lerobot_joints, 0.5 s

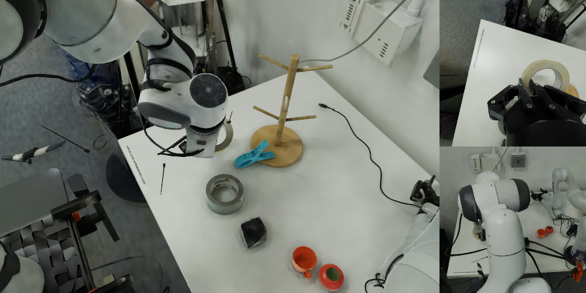R joints 10 25 4 -130 54 157 41, 529 159 105, 9 38 -92, 97 19 17, 20. Camera 288 -407 865, 29 55 -78, 88 -47 0
{"j1.pos": 9.9, "j2.pos": 25.4, "j3.pos": 4.3, "j4.pos": -130.0, "j5.pos": 54.3, "j6.pos": 157.2, "j7.pos": 41.1, "grip.pos": 24}

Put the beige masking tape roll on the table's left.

{"j1.pos": 35.1, "j2.pos": 33.2, "j3.pos": -11.9, "j4.pos": -127.2, "j5.pos": 25.7, "j6.pos": 159.6, "j7.pos": 71.0, "grip.pos": 0}
